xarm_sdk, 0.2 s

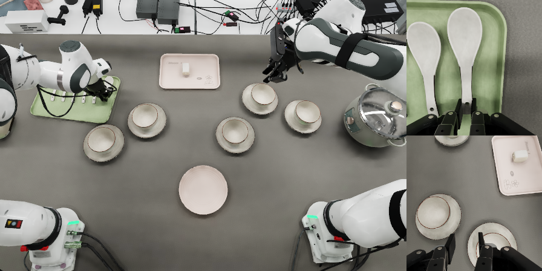R 499 -273 295, 3 38 -92, 100 -8 0, 36. L 574 431 21, 1 1 -100, -10 -100 -1, 16. Camera -52 2 1039, 39 -4 -92, -3 -100 3
right.set_servo_cartesian([498.6, -273.5, 295.2, -179.8, -22.6, 85.4])
right.set_gripper_position(342)
left.set_servo_cartesian([574.1, 430.6, 21.2, -179.4, -0.5, -5.6])
left.set_gripper_position(148)

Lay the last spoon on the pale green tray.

right.set_servo_cartesian([498.8, -273.4, 295.1, -179.8, -22.6, 85.4])
right.set_gripper_position(348)
left.set_servo_cartesian([565.2, 433.3, 21.2, -180.0, 0.4, -4.5])
left.set_gripper_position(2)
